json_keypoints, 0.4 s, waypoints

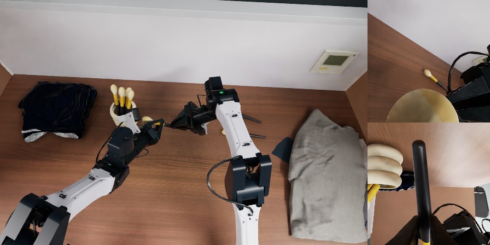R 450 -13 163, -9 82 -56, -99 -12 -1, 11. L 442 44 190, 82 -51 -25, -14 -61 78, 23. Camera 65 -45 903, 47 0 -88, 5 -100 2
{"right": {"points": [461.5, -111.6, 231.1, 465.3, -11.2, 163.7, 434.9, -15.0, 163.3]}, "left": {"points": [343.3, 104.6, 220.4, 439.0, 30.4, 206.5, 445.0, 56.6, 173.4]}}

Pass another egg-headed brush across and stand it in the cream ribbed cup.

{"right": {"points": [461.5, -111.6, 231.0, 463.4, -11.5, 163.6, 436.8, -14.8, 163.2]}, "left": {"points": [343.6, 104.4, 219.5, 439.6, 32.2, 202.5, 444.6, 54.4, 174.5]}}
